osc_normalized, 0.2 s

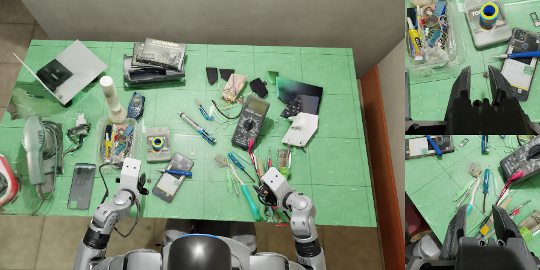R 233 -166 128, 50 55 -67, 74 -68 0, 35. L 256 212 98, 67 -9 -74, -14 -99 0, 25. Camera 66 11 1091, 31 0 -95, 2 -100 1

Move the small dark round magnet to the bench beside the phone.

done
